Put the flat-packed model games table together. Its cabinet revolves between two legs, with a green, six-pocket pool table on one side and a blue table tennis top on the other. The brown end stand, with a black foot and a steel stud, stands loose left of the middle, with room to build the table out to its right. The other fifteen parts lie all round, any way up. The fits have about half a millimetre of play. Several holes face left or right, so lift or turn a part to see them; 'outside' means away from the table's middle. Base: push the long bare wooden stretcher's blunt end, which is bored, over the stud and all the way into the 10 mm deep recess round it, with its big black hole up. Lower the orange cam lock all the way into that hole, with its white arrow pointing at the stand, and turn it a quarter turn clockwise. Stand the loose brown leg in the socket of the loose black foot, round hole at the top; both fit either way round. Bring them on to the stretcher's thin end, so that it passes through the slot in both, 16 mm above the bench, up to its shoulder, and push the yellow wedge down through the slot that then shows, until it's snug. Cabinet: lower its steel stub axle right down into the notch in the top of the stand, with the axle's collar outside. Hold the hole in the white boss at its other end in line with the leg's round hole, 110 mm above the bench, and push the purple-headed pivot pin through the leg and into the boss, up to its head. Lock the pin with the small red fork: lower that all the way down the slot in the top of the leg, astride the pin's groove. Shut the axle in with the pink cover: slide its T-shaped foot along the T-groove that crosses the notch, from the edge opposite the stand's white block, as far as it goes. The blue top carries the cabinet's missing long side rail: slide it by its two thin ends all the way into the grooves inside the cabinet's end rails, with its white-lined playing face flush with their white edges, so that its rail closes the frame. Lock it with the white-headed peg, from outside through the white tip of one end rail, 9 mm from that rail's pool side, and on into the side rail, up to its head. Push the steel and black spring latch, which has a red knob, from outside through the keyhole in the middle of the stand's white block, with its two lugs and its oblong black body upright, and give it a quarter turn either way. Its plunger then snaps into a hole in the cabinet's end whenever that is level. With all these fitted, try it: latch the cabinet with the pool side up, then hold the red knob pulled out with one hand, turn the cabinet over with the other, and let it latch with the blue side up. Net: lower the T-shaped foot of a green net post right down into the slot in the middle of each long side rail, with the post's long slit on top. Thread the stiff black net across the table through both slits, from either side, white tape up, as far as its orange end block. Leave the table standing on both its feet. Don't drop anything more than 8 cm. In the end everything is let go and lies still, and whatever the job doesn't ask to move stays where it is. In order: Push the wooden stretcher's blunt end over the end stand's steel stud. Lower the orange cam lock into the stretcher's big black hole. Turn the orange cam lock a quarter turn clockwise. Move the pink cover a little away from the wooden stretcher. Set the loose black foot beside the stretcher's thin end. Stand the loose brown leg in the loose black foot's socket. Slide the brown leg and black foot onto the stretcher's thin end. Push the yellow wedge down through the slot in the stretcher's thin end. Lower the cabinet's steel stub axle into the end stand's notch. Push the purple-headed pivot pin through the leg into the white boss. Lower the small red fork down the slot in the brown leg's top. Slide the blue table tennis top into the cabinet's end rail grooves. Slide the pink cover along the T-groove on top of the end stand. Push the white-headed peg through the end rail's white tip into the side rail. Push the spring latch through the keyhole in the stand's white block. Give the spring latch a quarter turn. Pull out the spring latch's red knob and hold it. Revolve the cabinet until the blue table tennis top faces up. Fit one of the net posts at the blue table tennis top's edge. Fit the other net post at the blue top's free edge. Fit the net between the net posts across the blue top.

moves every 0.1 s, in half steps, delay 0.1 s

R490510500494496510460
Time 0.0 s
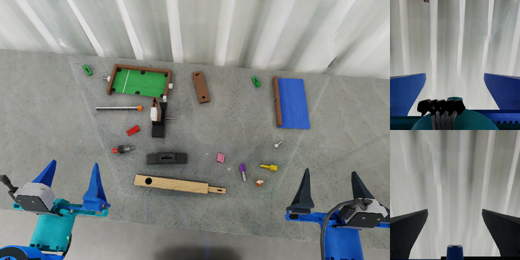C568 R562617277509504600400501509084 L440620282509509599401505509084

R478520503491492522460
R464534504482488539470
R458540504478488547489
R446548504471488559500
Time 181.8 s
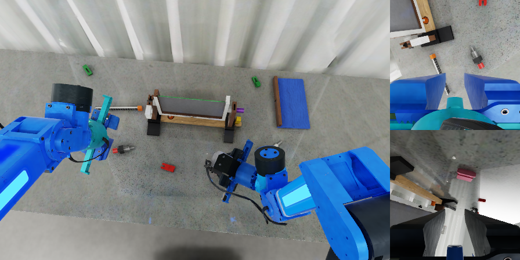C568 R509675297431556546457520412029 L447644307509591541466542416026

R409534482490480538500 L459438526525502511500
R425530483489482532500 L467444523522502509500
R441524487491486524500 L481460521516502505500
R453520486493490518500 L491472516512500503500
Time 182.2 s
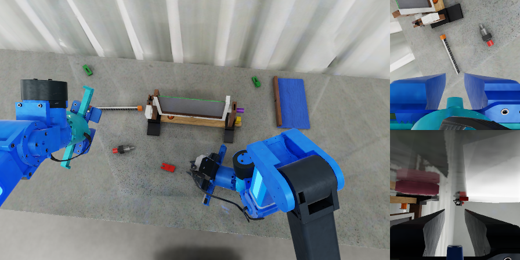C568 R491683294414539532467504406029 L439635310503586551463548421026

R473512487496494510500 L497480514510500502500
R492506490 L499480514508500500500
R500504494 L501480512508502500500
R500506494 L499482512508502500500
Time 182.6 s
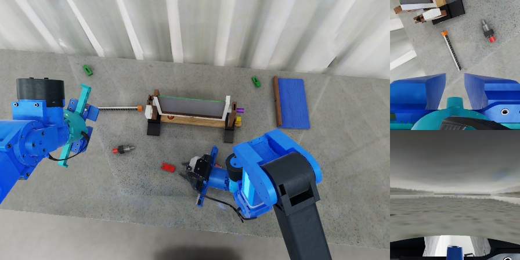C568 R488683293411535530469501405029 L438634310502585552463549421026

R502506494 L500486510506502500500
R502506494 L502490508
R502504494 L502494504
R500504496
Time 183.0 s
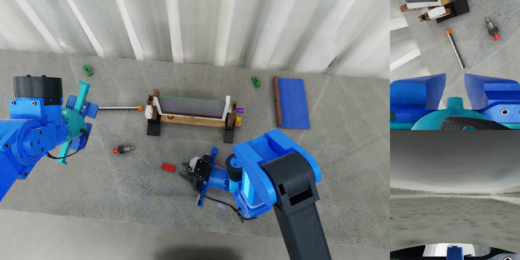C568 R488684293411535529469501405029 L439633311503584554462551423026

hold
hold
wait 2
R490502500500502500500
R482506503500504500500
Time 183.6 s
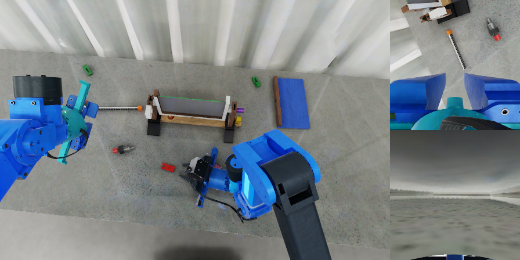C568 R488684293411536529469501405029 L439633312503584554462551423026

R478508507
R482506511
R486506511
R488506509
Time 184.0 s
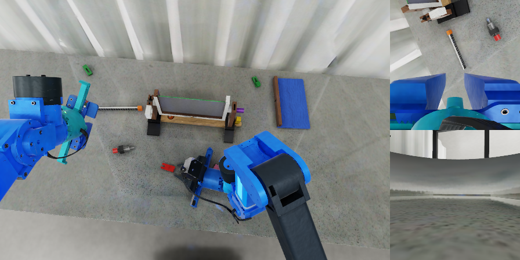C568 R484685293411535530468501405029 L439633312503584554462551423026

R490508506
R488508507
R490508506
R494506504
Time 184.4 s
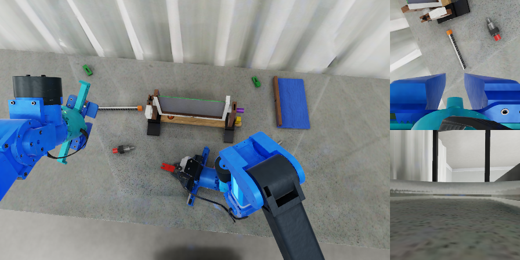C568 R481686294411535530468501405029 L439633312503584554462551423026

R500504504
hold
hold
hold
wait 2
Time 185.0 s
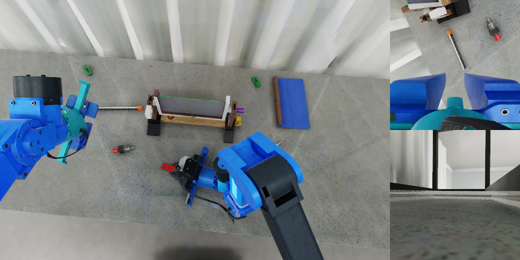C568 R481687294412535530468501405029 L439633312503584554462551423026

hold
R500500500500502500479
R500500500500500500479
R500500500500500500488
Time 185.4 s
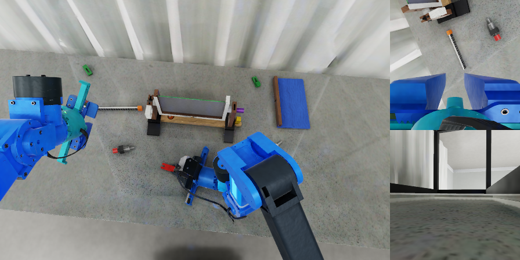C568 R481687295412536531467501406017 L439633312503584554462551423026

R500500498500500500492
R500500498500500500492
R500500500500500500492
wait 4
R500480500
R500460500
R502432504496502502490
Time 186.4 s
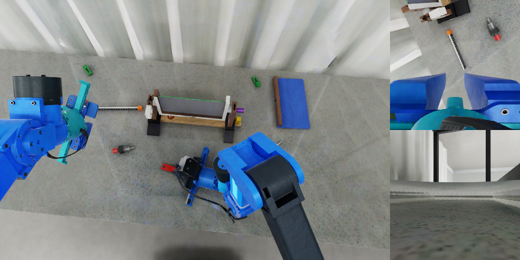C568 R481685294412536531467500406017 L439633312503584554462551423026

R506418508490506500490
R519410517466520501490
R531408527446532500490
R541424532432540501490
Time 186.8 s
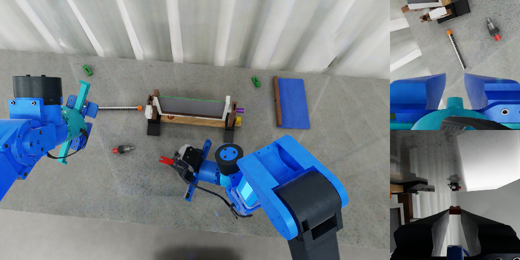C568 R482669296414539532461489409017 L439633312503584554462551423026

R545440530428544501490
R545450530428546501490
R543450532430548501490
R543454530432550501490
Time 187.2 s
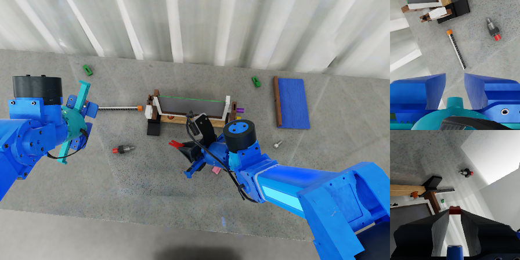C568 R490655303423553535439455435017 L439633312503584554462551423026

R543456530434552501490
R543460530436552501490
R545462530438554503490
R545466528440556503490
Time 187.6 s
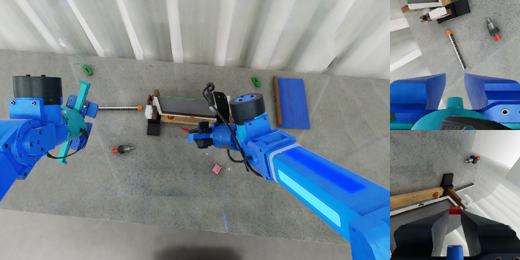C568 R498647310435568534425435486017 L439633312503584554462551423026

R545466530440558501490
R545468532442560501490
R545476530442560499490
R547482526444562496490
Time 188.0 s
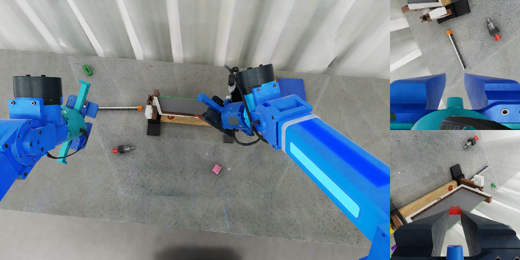C568 R505641316444578530428437530017 L439633312503584554462551423026

R547484526446564496490
R547486528448564496490
R547490528448566494490
R549496526450566492490
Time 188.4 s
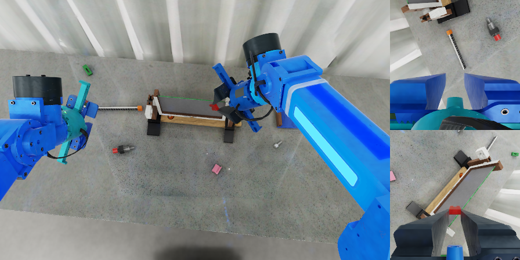C568 R513637324457588520452459577017 L439633312503584554462551423026

R549500524450568492490
R549508522454566490490
R547514518455564488490
R541524514464554490490
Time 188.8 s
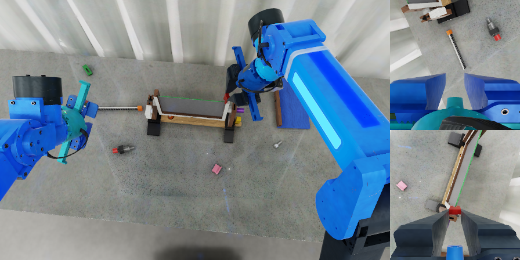C568 R519638329465593511482482597017 L439633312503584554462551423026

R542534510467546487490
R544546506475534485490
R542550502483524483490
R542538498489514482490
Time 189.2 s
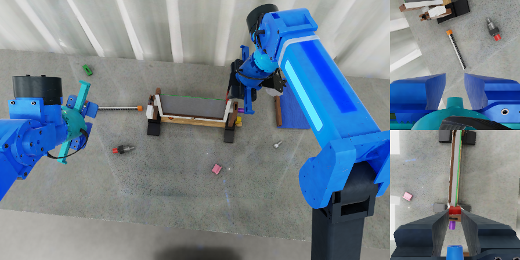C568 R520642332466594503505498600017 L439633312503584554462551423026

R542524500493510482490
R540524496493506482490
R540524494493506482490
R540524492493504482490
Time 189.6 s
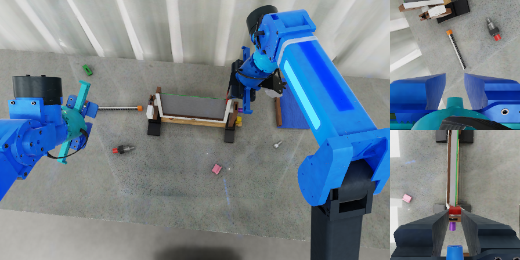C568 R521643333466594504508499600017 L439633312503584554462551423026

R540524492493504482490
R540524492493504482490
R540524492493504482490
R546528490491504480490
R552530490491504478490
R558534487491504476490
R563536487489504476490
R567540487489506474490
R571542485489506472490
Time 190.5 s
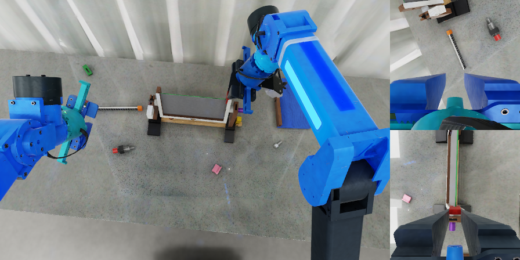C568 R521643333465593504508499600017 L439633312503584554462551423026

R573542485489506470490
R577544485487506467490
R583548484486506465490
R583548482486506465490
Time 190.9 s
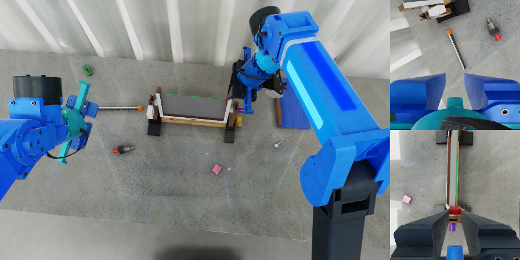C568 R521643333464593504507499600017 L439633312503584554462551423026

R583548484486506465490
R583546484486506465490
R581546484486506465490
R579548483486506465490
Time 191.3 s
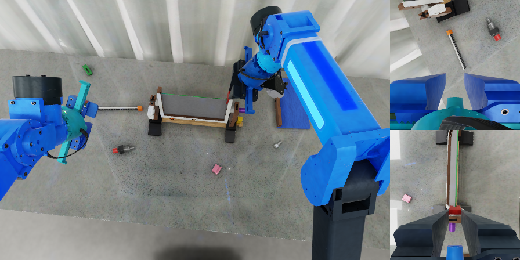C568 R521643333464593504507499600017 L439633312503584554462551423026

R577548483486506465490
R577546483486506465490
R577546483486506465490
R577548483486508465490
R581548482486506465490
R583548482486506463490
R585550482486506463490
R589550482486506463490
R591552480486506461490
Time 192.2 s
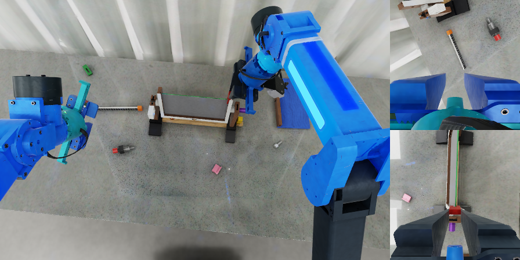C568 R522643333464593504507498600017 L439633312503584554462551423026

R591552480486508461490
R589552482484508461490
R589552482484508461490
R589552482484508461490
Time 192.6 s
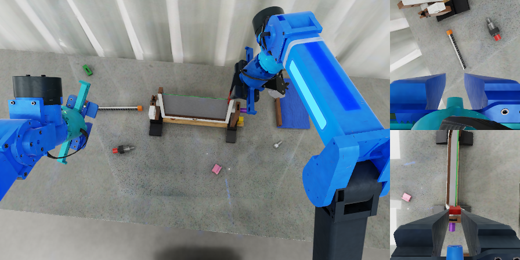C568 R522643333464593504507498600017 L439633312503584554462551423026

R587552480486508461490
R587552480486508461490
R587552482484508461490
R587552482484506461490
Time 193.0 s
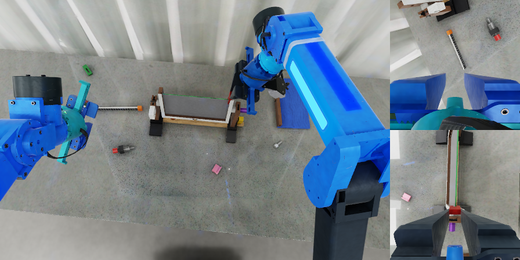C568 R522643333464593504507498600017 L439633312503584554462551423026

R587552480484506461490
R587552480486508461490
R587552480486508461490
R587552482484508461490
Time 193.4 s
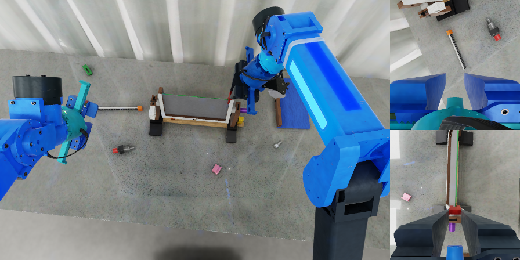C568 R522643333464593504507498600017 L439633312503584554462551423026

R587552482484508461490
R587552482484508461490
R587552482484506461490
R587552482484506461490
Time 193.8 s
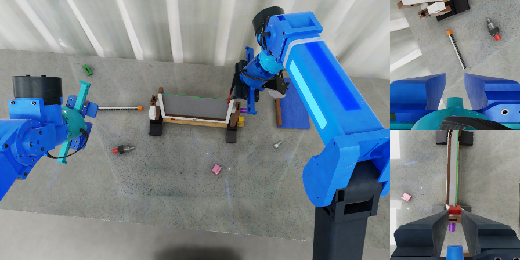C568 R522643333464593504507498600017 L439633312503584554462551423026

R587552480486508461490
R587552480486508461490
R587552480484508461490
R587552482484508461490
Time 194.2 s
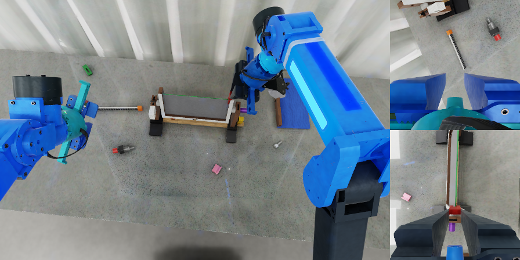C568 R522643333464593504507498600017 L439633312503584554462551423026

R587552482484508461490
R587552480484506461490
R587552480486506461490
R589554480486508459490
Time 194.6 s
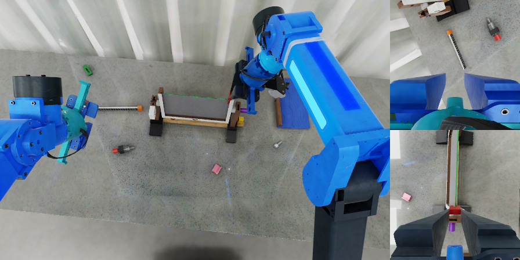C568 R522643333464593504507498600017 L439633312503584554462551423026

R591558480484508459490
R593560480484508459490
R595562480484508457490
R597566480484508457490
